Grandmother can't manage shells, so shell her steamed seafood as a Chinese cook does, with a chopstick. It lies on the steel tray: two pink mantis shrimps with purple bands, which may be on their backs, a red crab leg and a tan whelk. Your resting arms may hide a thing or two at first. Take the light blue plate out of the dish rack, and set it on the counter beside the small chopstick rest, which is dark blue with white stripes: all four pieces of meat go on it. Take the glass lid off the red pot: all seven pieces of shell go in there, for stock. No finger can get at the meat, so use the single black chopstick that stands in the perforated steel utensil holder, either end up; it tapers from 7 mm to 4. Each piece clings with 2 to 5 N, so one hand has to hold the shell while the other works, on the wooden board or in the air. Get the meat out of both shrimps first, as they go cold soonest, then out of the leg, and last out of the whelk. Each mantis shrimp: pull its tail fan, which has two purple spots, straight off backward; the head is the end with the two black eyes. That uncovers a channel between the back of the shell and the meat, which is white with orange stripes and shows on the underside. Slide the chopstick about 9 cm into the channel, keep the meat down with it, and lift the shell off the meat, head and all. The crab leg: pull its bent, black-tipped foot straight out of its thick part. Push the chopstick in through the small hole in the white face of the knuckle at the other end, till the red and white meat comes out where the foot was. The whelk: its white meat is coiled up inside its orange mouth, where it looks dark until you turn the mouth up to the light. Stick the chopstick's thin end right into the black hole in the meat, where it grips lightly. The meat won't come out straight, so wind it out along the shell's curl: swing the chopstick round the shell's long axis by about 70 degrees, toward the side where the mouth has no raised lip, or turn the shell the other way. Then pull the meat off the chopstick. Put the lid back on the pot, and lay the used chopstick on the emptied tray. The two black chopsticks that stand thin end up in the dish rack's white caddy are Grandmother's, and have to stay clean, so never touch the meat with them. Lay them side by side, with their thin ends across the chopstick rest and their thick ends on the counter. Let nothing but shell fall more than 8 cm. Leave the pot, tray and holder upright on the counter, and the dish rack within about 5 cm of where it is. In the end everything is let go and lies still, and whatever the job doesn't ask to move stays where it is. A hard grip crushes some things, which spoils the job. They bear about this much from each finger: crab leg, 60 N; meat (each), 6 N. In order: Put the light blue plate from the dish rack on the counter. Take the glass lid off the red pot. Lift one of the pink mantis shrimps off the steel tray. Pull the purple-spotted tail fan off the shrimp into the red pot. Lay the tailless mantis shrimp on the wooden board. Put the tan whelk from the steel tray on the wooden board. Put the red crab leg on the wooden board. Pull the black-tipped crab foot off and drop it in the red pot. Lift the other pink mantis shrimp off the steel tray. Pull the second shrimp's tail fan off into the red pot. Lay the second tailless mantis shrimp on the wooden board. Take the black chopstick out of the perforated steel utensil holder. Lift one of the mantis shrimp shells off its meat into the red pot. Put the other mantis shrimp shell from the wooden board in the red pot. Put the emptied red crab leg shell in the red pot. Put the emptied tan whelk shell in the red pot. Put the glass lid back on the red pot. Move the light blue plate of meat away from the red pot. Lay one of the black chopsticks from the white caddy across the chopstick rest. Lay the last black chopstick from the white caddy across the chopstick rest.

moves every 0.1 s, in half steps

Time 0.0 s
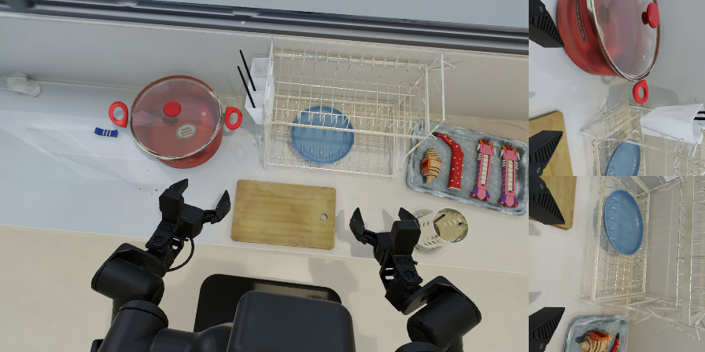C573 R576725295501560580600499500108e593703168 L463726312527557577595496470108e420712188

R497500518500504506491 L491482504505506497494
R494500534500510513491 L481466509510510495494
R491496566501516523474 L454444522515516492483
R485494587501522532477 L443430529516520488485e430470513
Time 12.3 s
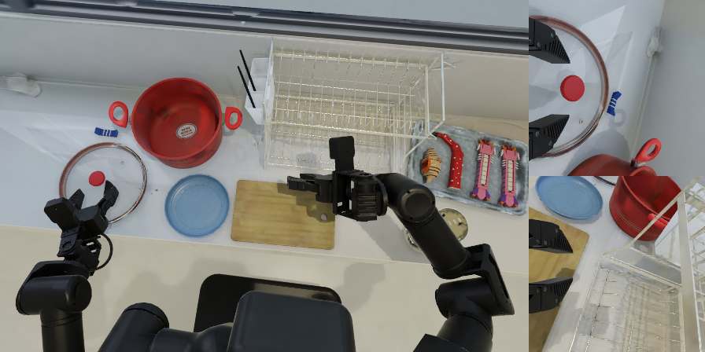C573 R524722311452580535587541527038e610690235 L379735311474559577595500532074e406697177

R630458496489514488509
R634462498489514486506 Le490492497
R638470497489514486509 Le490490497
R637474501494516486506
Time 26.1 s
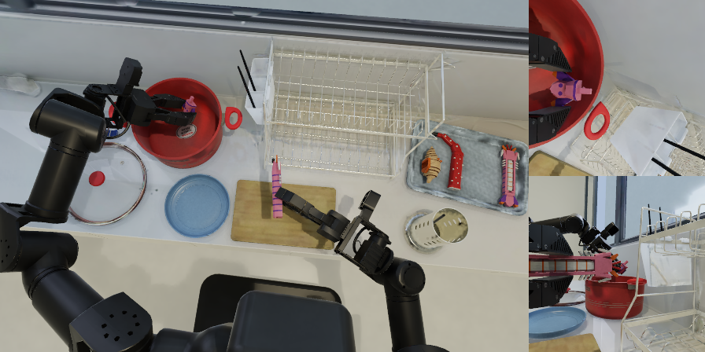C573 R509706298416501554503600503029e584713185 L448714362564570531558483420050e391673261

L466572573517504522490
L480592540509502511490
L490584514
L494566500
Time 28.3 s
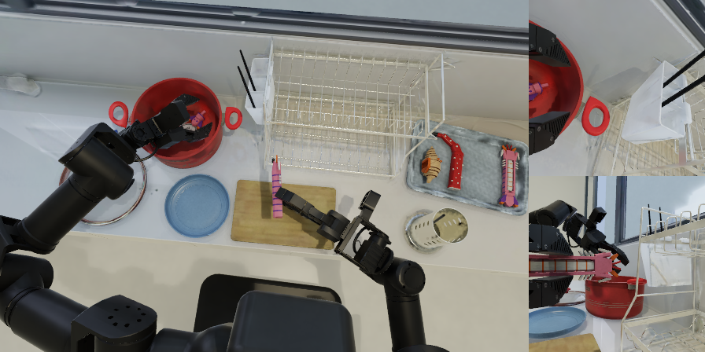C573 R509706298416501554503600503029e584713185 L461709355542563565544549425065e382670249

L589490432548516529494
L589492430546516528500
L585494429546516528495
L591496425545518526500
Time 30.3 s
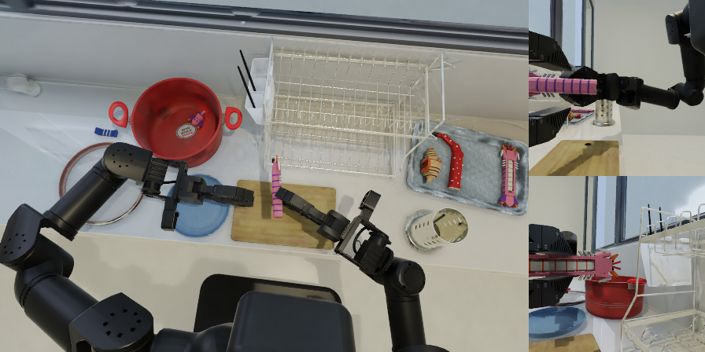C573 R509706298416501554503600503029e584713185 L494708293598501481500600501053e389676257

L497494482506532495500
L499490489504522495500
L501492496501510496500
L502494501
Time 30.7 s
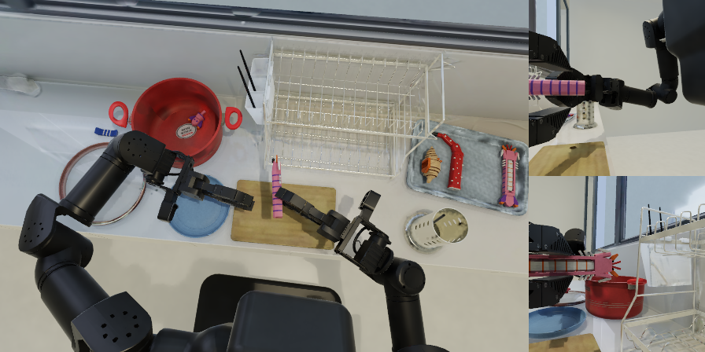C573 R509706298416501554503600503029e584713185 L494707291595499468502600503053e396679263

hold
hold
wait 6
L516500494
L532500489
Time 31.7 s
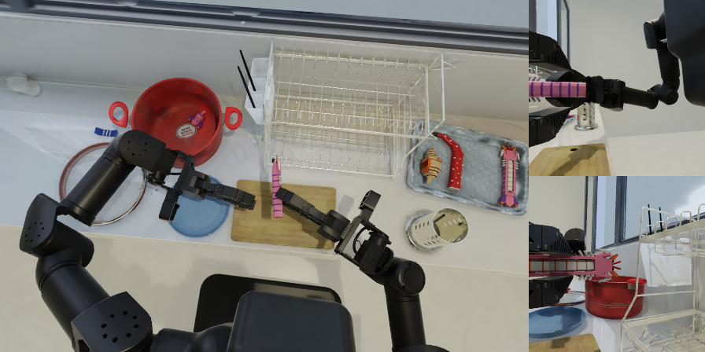C573 R509706298416501554503600503029e584713185 L496706291595499469502600503053e396679263

L552502478
L564504473
L557504475
L546504478e507502506
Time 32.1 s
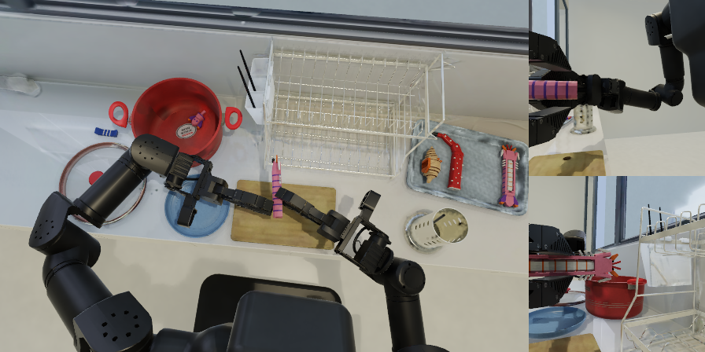C573 R509706298416501554503600503029e584713185 L507706287595498469503600503053e399682264

L522504488500500500460e501496504
L505504491502502501460
L498502499502500501460
L500500500500500500473
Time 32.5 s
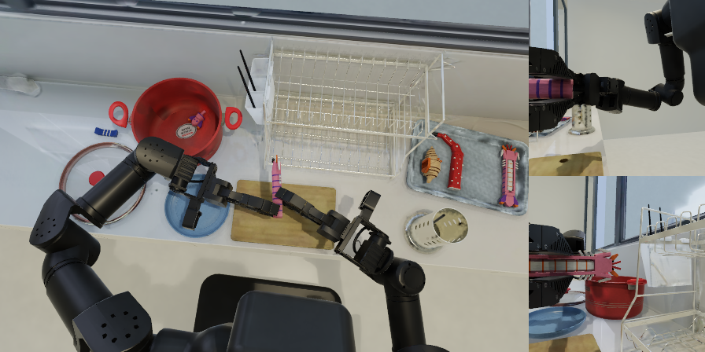C573 R509706298416501554502600503029e584713185 L509706286595498468503600503029e399681264

L501500498499500502473
L500500500499500502473
hold
hold
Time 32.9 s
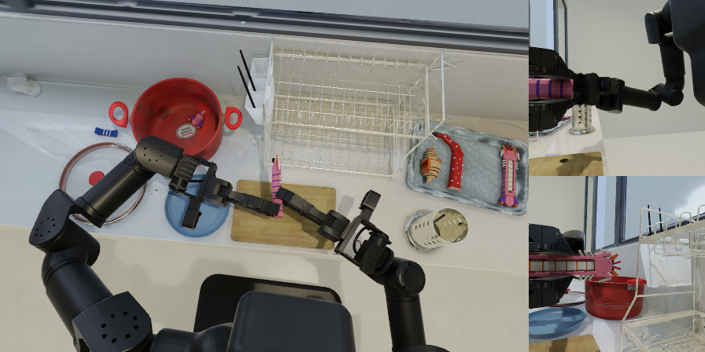C573 R509706298416500554502600503029e584713185 L509706286595499468502600503029e399681264

hold
R500502500500500500522
R500502500500500500522
R500502500500500500519
R500500500500500500508e517494499
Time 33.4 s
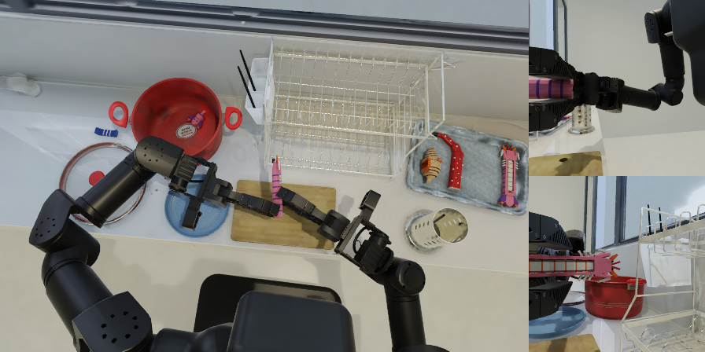C573 R509706298416500554502600503048e585713185 L509707286595499468502600503029e399681264

R515500490e531486488
R531500478
R563500469501498496500
R585496460503496490500
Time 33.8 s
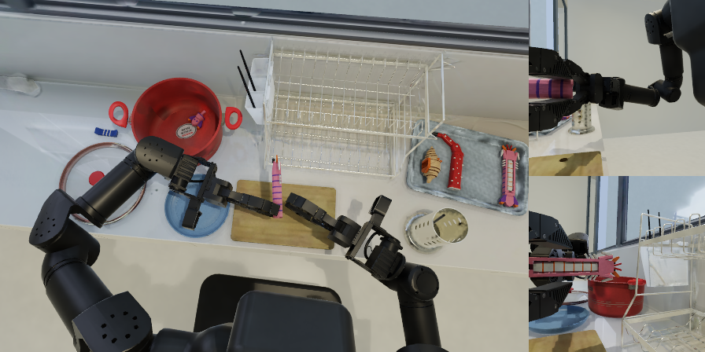C573 R517706293415501552503600504049e594708182 L509706286595499468502600503029e398681264

R609488478505492468507 L502506501496496505490
R618478495508486452507 L503512503492490512490
R621466513512482445510 L505524504485484523490
R617466520512480443507 L506532502479480529490
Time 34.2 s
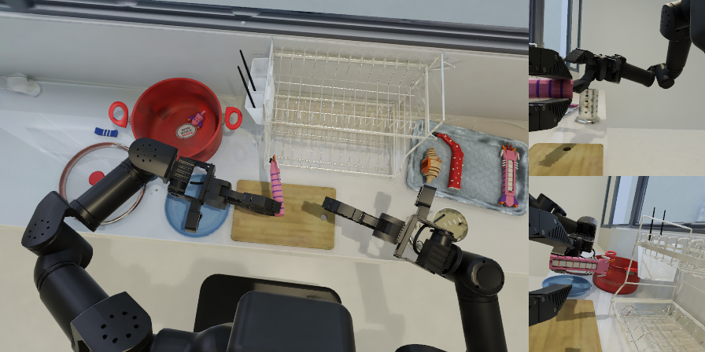C573 R539702291414526543533594510057e616693188 L510709288597508477490599494029e395679262

R617466522512482443510 L506540500475476534490
R620466525513482441507 L509544498472472540490
R625478530509486440511 L509544496471472542490
R629486536507490442508 L509540496471474542490
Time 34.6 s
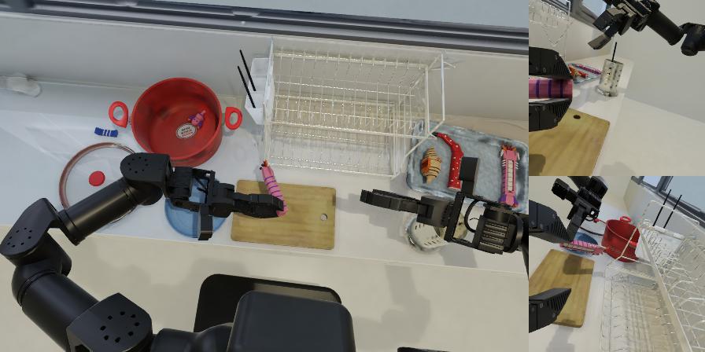C573 R563698296426557536566572522067e632669200 L512718290594533493466589470029e388675257

R631508538504498443508 L508536500470472539490
R629518542502504444505 L508532502470472539490
R621536542498510451500e513406518 L507532506472474540490
R622548546496516455500 L508530509472474540490
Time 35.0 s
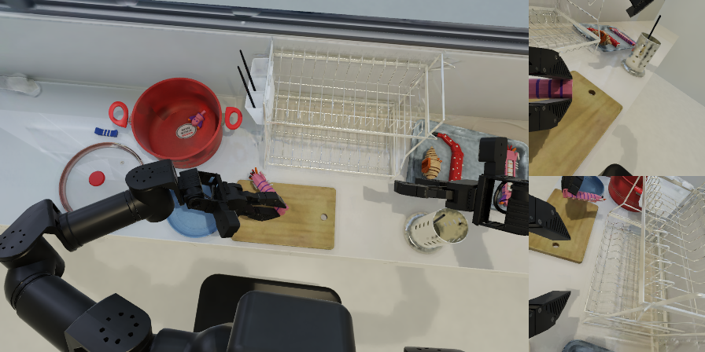C573 R590704304454580538589542519073e637651206 L512726293580560502452567443029e388673257

R611564547495522461500 L509528513470474539490
R594564555497524468500 L508526515470474537490
R594572550497526468500 L506524521472472538490
R592576550496528470500 L506524521472474540490
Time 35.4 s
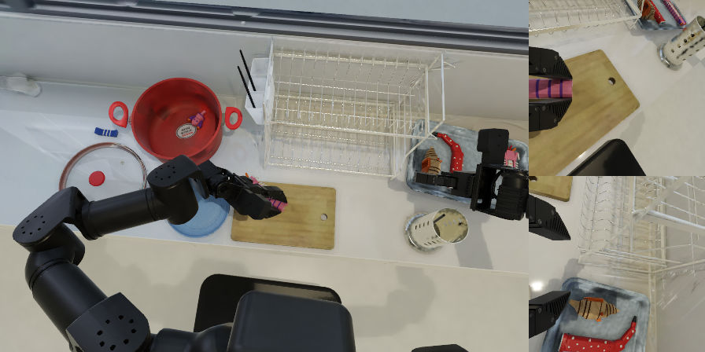C573 R611719314484590540598518501074e634659214 L512733296559581500450536421029e396675265

R583570545495526474500 L506524523470474539490
R574562540497524476500 L504526528470472539490
R553544532499518483500 L502536528473474534490
R537534521497512489500 L503542524478478531490e578510540
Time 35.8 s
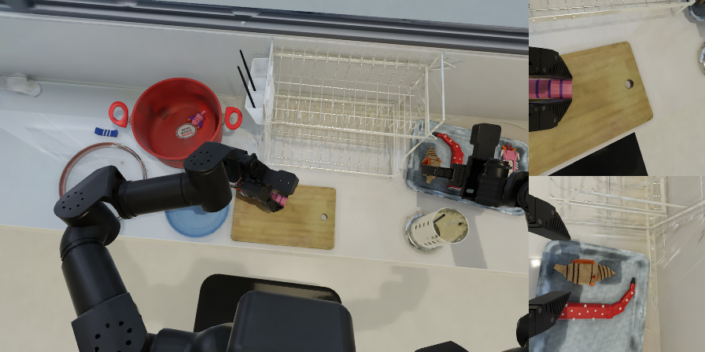C573 R625731320504592539599502486074e631665220 L513740301537592490461506408029e412677277

R521514513500506494500 L498550514486486519490
R507502506 L503548505496496507490
L498534501499498502516
L501512496500500500516
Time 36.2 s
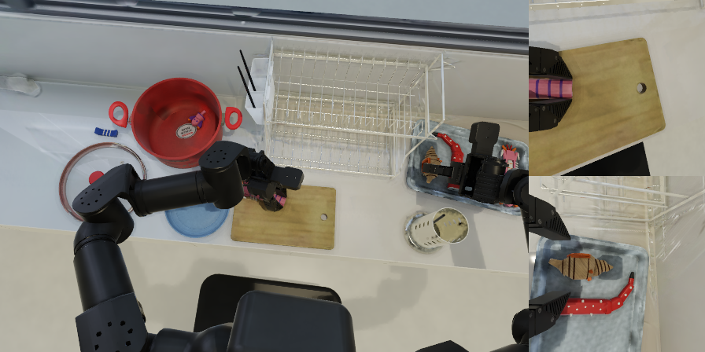C573 R626732321506592539599500485074e630666222 L513747302532594488464500407033e417680278

L500502500500500500514
Re505488497 L500500500500500500506
Re505488497
hold
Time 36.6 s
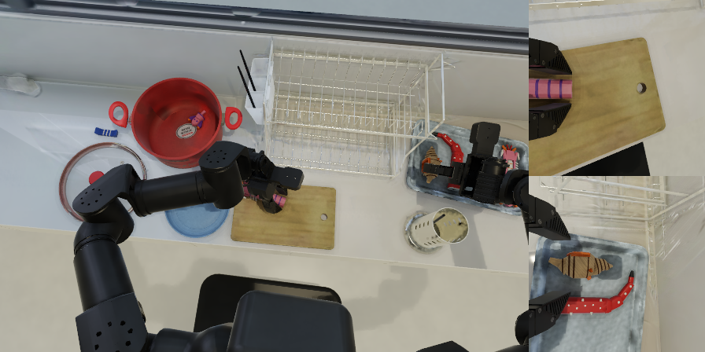C573 R627732321507592539599500484074e631665221 L513747302532594488464500407042e417680278

hold
hold
hold
hold
hold
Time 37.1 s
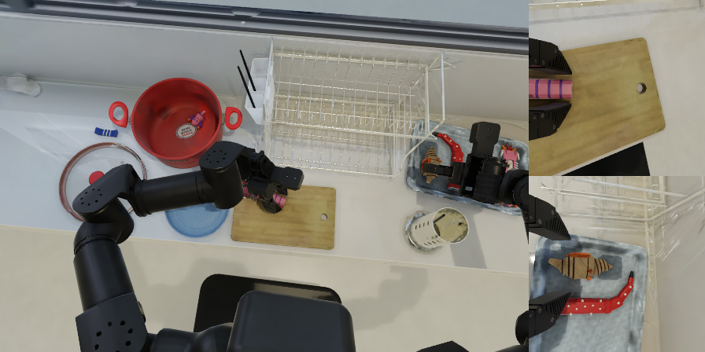C573 R627732322506592539599500484074e631665222 L513747302532594488464500407042e417680278

hold
R500518506 L495484503
R502534513 L490470505
R503560520 L480446513
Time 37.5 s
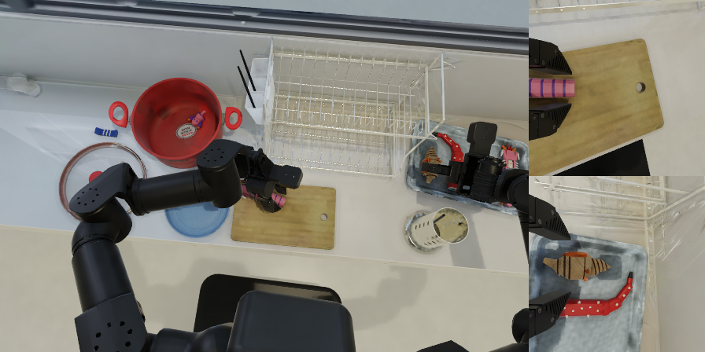C573 R627736324506592540599500484074e630667223 L511743302532594487464499407042e416678278

R503574524498498499500 L470432516
R500566521 L457426527
R501550519 L449426531
R503524511500500500460 L441432537
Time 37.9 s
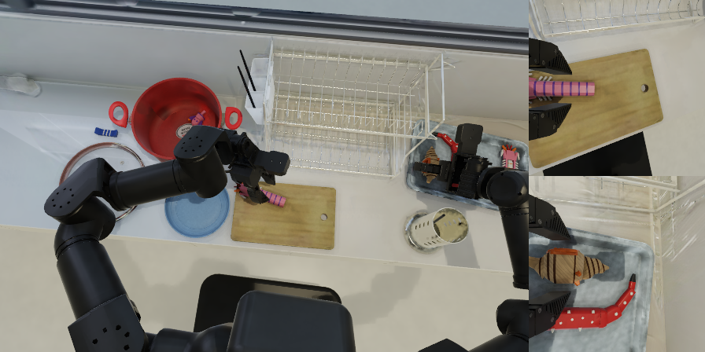C573 R627747328506592539599500486070e627671227 L502730307532594487464499407042e409670278

R499510502500500500460 L437436538
R502500501500500500460 L437444538
R502500499500500500460 L441448537
R502502499500500500460 L456460529
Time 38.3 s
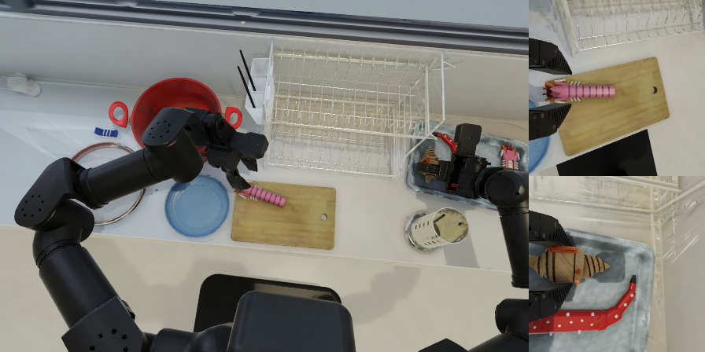C573 R627748328505592539599500486050e627671227 L490719313532594488464500407042e402664275

R502502499500500500460 L466470523
R502488501 L482484511
R502474501 L494492507
R502454501
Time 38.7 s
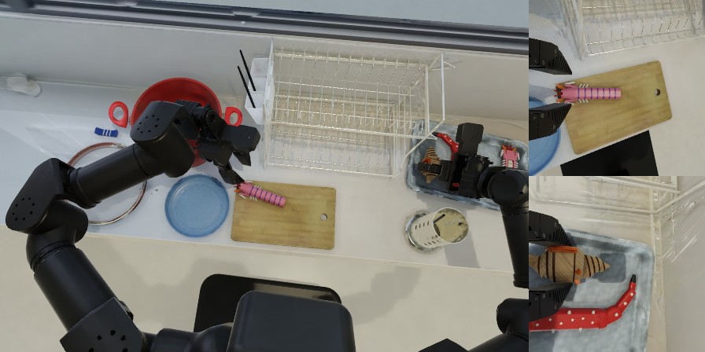C573 R627745327505592538599500486050e627671227 L487716315532594488464500407042e400662274

R501440502
R503444505
R502454507
R501476502
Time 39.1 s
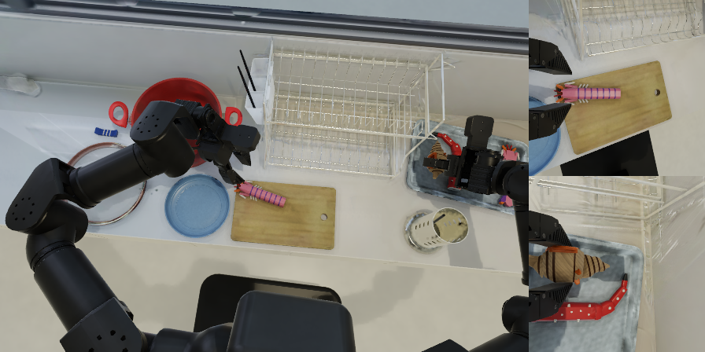C573 R627736328505592539599500486050e628668228 L487716315532594488464500407042e400662274

R501490502
hold
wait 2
R496482493499502502490 L504500495506506495500
R492466485498502506490 L509498492511510491500
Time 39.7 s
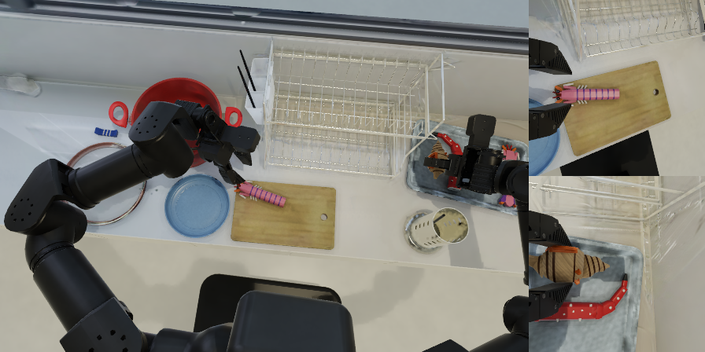C573 R626734327504592538599502485050e628667227 L488716315534594490462504408042e398662273

R486440475500502513490 L515498484520516483508
R480422467501502519490 L521496479527524479508
R479402456500504521490 L523496471533530474513
R475392451500504523490 L526496468536532471510
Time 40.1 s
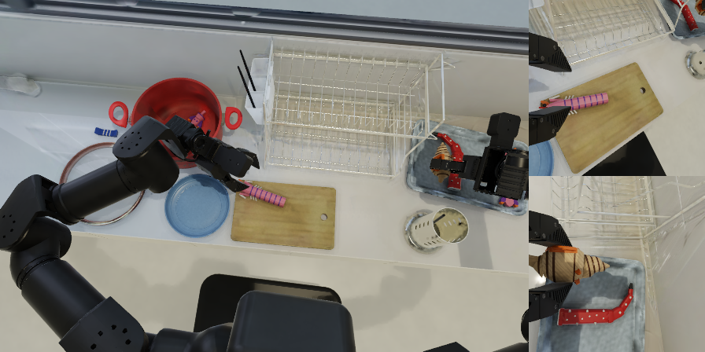C573 R621717319491592537597516483050e632660222 L493714311549587502449530419053e391664265

R471386450501502523490 L525496466536532471513
R469388449501500523490 L525496464536532471509
R451402448501492523490 L525496466538532471513
R434412449503486524490 L525498466538532471509
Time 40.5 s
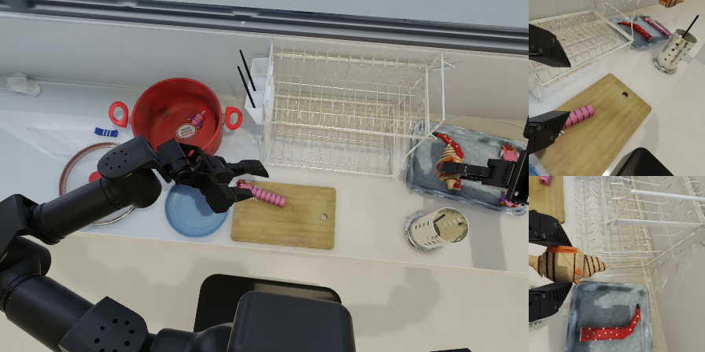C573 R611696309473589538593534487050e636650213 L499712305568572511443562446066e384663256

R408444452508474521490 L525498464536534471513
R391468458513466518490e507464456 L525502464533534472509
R383506466516458511490 L521502471531528474511
R382526476517456505490 L518502474528524477508
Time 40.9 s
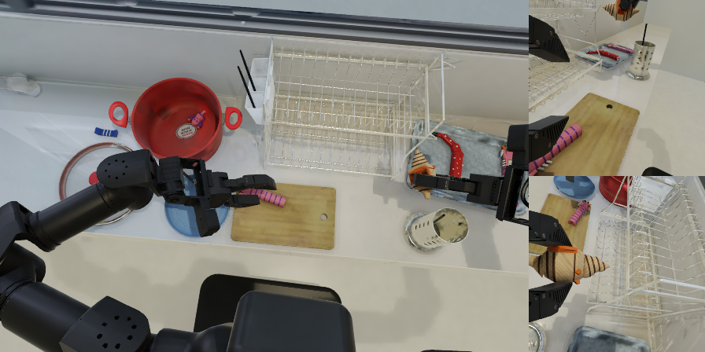C573 R589690302453580537588545514050e637645207 L505710299584553510449583478078e382664253

R378546481518454503490 L512502481520518483507
R379554487520454502490 L509502484514514489505
R378560489520454502490 L505504491507508496500
R376558489520452504490 L501502496
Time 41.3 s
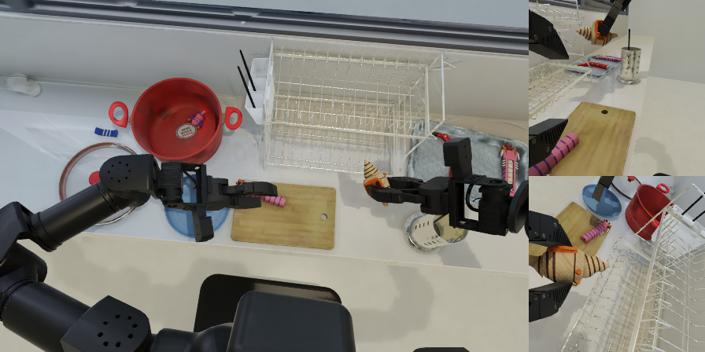C573 R565701300442575532578540549050e636652210 L506710297588547507454588490084e382665253

R376556489520452504490
R376554491520454504490
R372556488520452504490e460596553
R373556486518452503490e454590551
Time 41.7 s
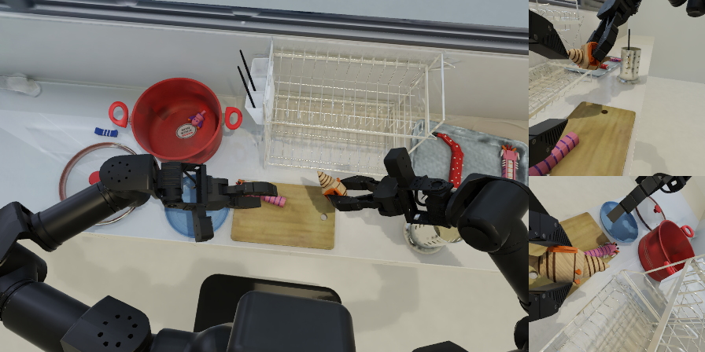C573 R542713299432570522556531577049e630668220 L506710297588547507454588490084e382665253

R384550485515458504490
R397544489515462504490
R426532491512472503490
R445524490508480502490
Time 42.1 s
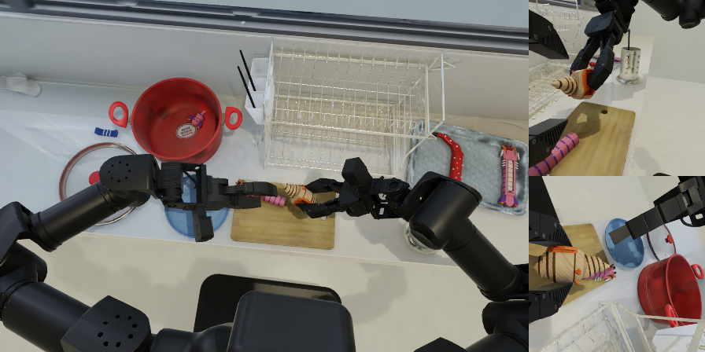C573 R525721298427568512537523590049e624678226 L506710297588547507454588490084e382665253

R472510496504490501490
R488502497
hold
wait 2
L516510501498498499500
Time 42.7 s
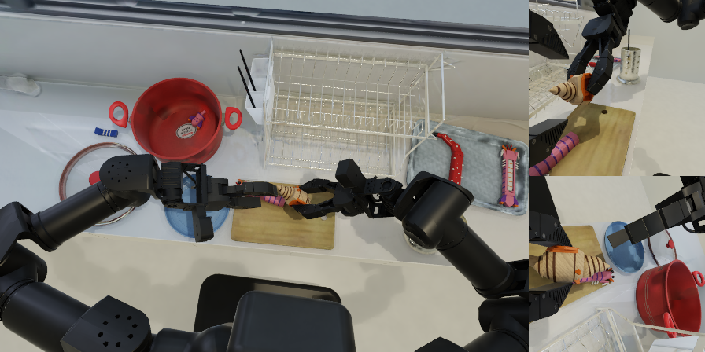C573 R522722297427567510534523591049e623679228 L507711297588547507454588489084e383666253

L531518501498496501500
L551528498497496503500
L561532499
L561530499
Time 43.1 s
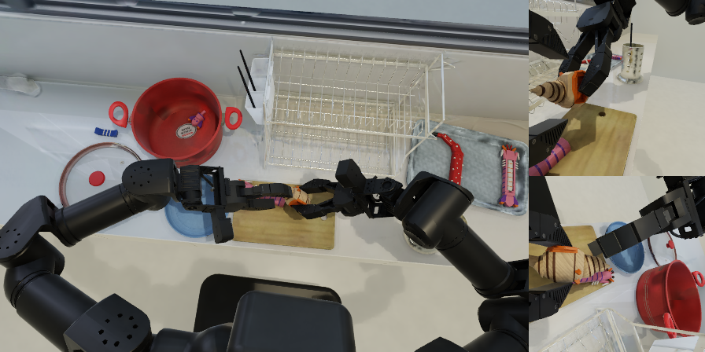C573 R522722297427567510534523591049e623679228 L517716297587548509453587488084e388671258

L551530504
L543526504
L537524502
L518514503499500502460
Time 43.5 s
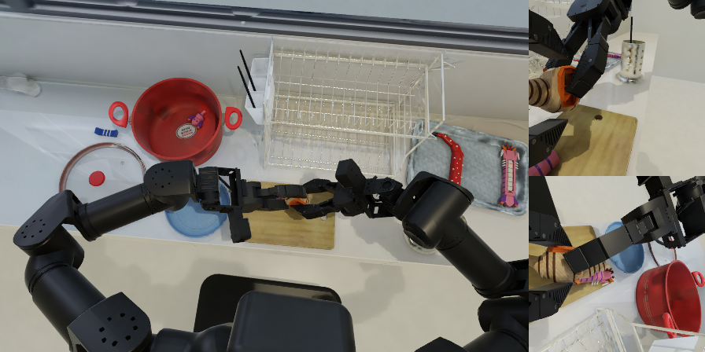C573 R522722297427567510534523591049e622679228 L525721297587548508453587488081e393677262

L504504501499498502460
L499500504499498502460
L500500500499500502460
L500500500500500500460
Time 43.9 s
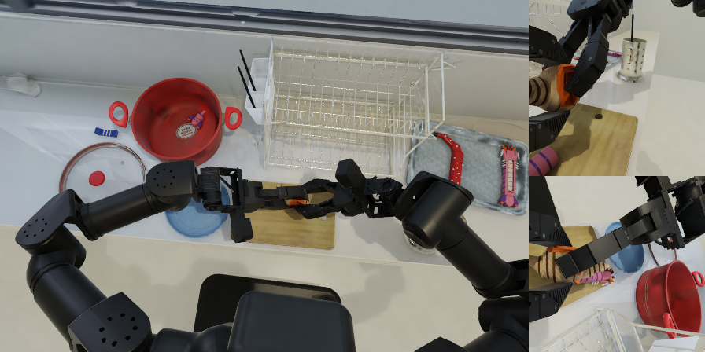C573 R522722297427567510534523591049e622679228 L525721298587549509452587487062e394677262

L500500500500500500460
hold
hold
R500500500500500500522
R500500500500500500522
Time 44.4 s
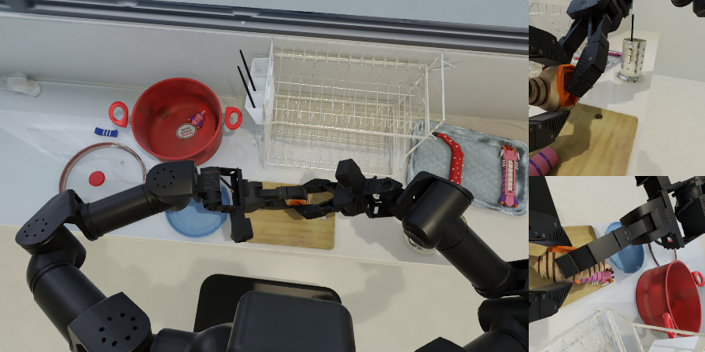C573 R522722297427567510534523591056e623679228 L525721298587549509452587487062e394677262

R500500500500500500519
R500500500500500500509
R513488498
R526476497
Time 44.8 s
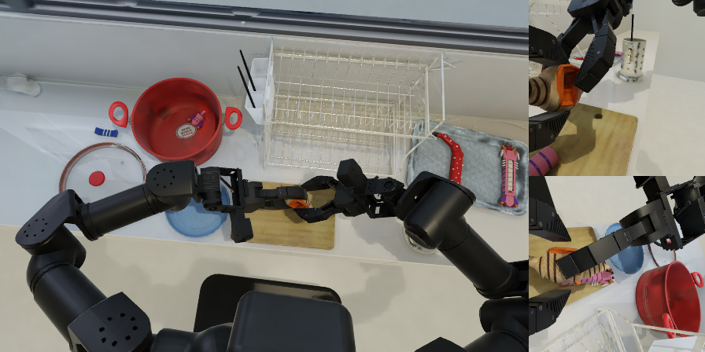C573 R523720297426567510533523591070e624677227 L525721298587549509452587487062e394677262

R554460499501502498500
R573452499499504498500
R603462511498514493500 L502502499494496500490
R620478518495522490500 L504504495485492502490
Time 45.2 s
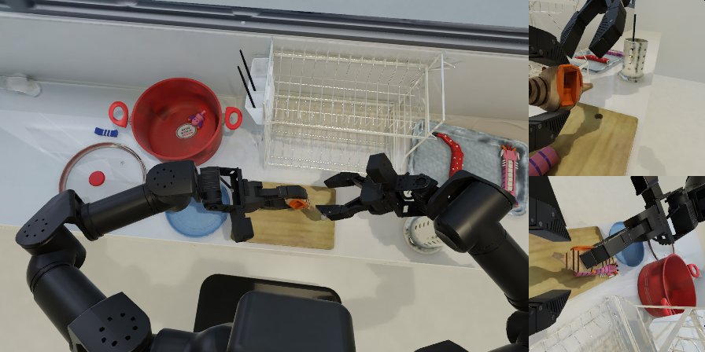C573 R539712298429569513539523589070e630668221 L525721298586550509452586483062e394678262

R631496524491528489494 L510510488472486502490
R632504526489530488494 L513514483464482502490
R632508526489530488492 L515518477458478502490
R632508526489530488495 L517520476451476502490
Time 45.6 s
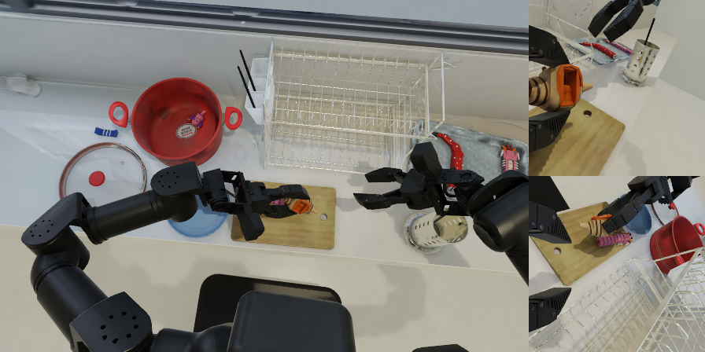C573 R565712303438575522558525578064e635658213 L527725295584554507455576453062e395680262

R633512524487532486493e508480481 L518518474449476504490
R631512524489534486495e503488488 L517516478451474504490
R628516525491536487492 L519516478451474502490
R631524522489538486494 L519516477451476502490e519534491
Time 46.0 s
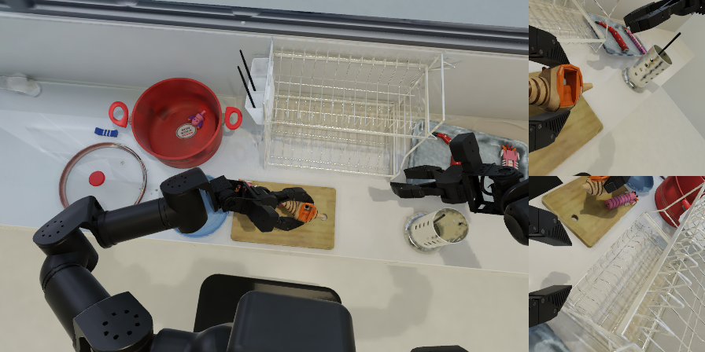C573 R591715309452582530577524559056e636655211 L531729291581558502465551421062e398685261

R628530519489542486500 L519516478451474502490e522536490
R627530521492544485500 L519514478449474502490
R622536517494546484500 L518516480449474504490
R618542516494548484500 L517516484451474504490
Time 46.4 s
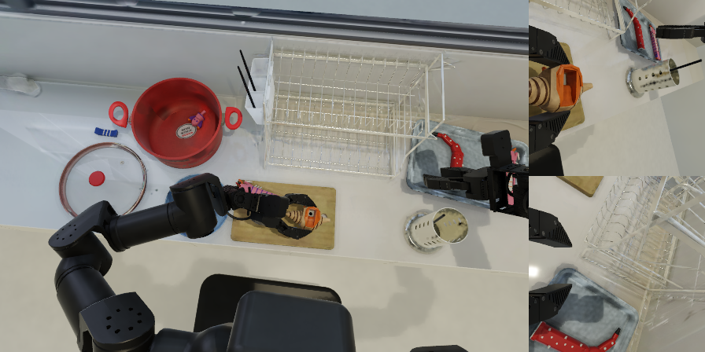C573 R617721314473588539594515530054e635657212 L534732286580560495481517403062e403691260

R616550511492550485500 L517516484451472502490
R612554510494552486500 L515518484451472502490
R595550509496546486500e492524514 L515528486457476504490
R582548505495542488500e492518512 L513536491462480503490
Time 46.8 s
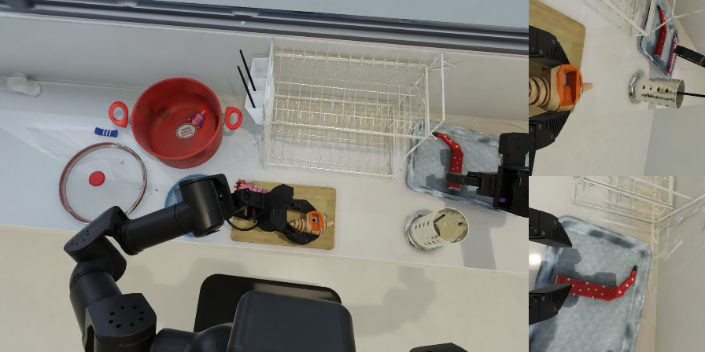C573 R639731316498591541600504496054e633663215 L537737282580559489499484401062e408698257

R562534503496530491500 L506544495477488501490
R541526504498522493500 L500548500491494502490e511524478
R520512502499510496500 L501528498498498499520e507516483
R504504501 L503508497498500499520
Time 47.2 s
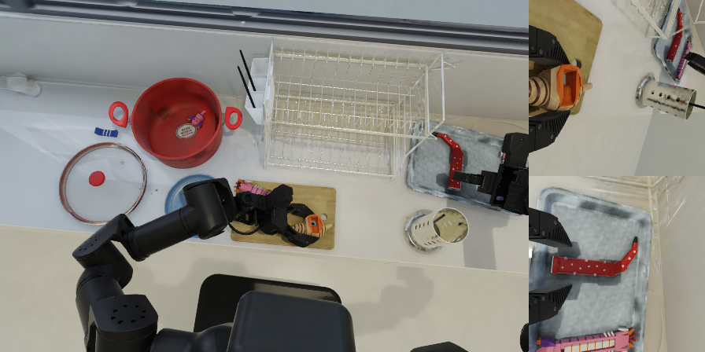C573 R646735317507592540599500483054e632665217 L538744281580559488502476403067e410702254

L501498504500500500517
L501500504502500501509
Re506486495
Re506486495
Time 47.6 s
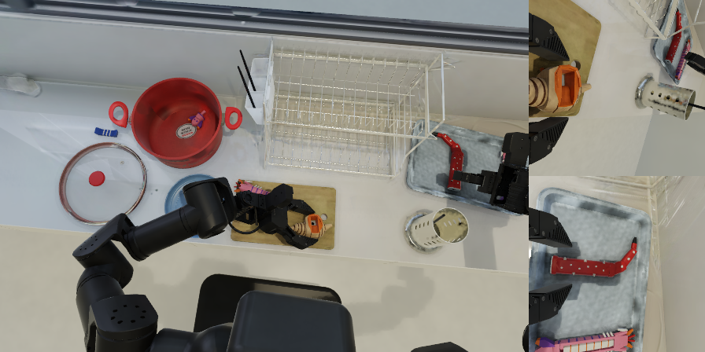C573 R647735317507592540599500483054e633664216 L538744282580559488502477403080e411702254

R503500497
hold
hold
R499504498
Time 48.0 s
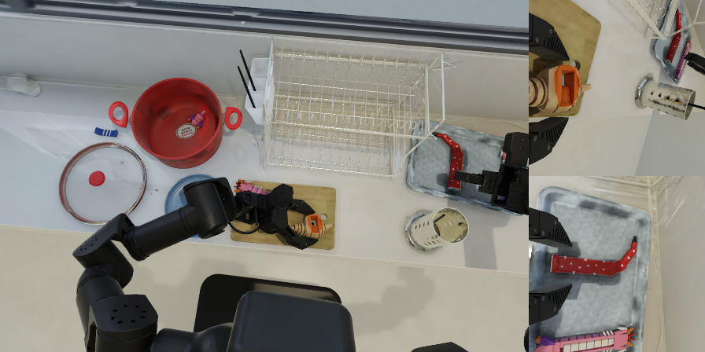C573 R647735317507592539599499483054e633663216 L538744282580559488502477403080e411702254

hold
hold
hold
hold
R502516509502502501500 L485490502
